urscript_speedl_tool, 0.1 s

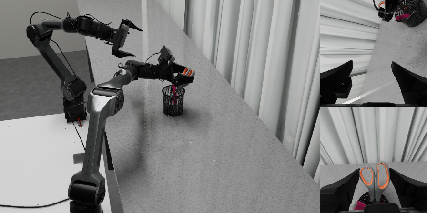R 102 638 1204, 95 22 23, 23 0 -97, 76. L -104 562 1339, 84 43 34, -34 90 -28, 99. Camera 808, 0 55 84, 100 0 0

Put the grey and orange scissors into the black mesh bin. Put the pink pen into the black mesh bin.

speedl(in_tool([0.005, 0.001, -0.002, 0.00, 0.00, 0.00]), a=5) # right
rq_move(165) # right
speedl(in_tool([0.000, 0.000, 0.000, 0.00, 0.00, 0.00]), a=5) # left
rq_move(0) # left
